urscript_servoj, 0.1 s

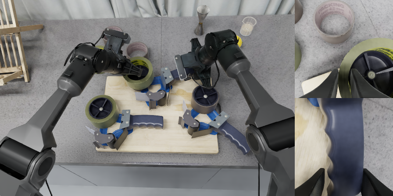R joints 18 117 -109 6 67 -88, 457 -116 59, 28 19 -94, 92 23 31, 41. L joints -23 105 -96 -2 54 1, 444 108 110, 50 -21 -84, -39 -92 0, 14. Camera -3 -19 722, 47 7 -88, 3 -100 -7
servoj([0.3153, 2.0479, -1.9071, 0.1101, 1.1649, -1.5422]) # right
rq_move(150) # right
servoj([-0.3934, 1.8274, -1.6778, -0.0296, 0.9339, 0.0111]) # left
rq_move(220) # left

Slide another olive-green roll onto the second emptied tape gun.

servoj([0.3151, 2.0476, -1.9069, 0.1089, 1.1654, -1.5393]) # right
rq_move(192) # right
servoj([-0.3948, 1.8720, -1.7322, -0.0257, 1.0013, 0.0078]) # left
rq_move(255) # left
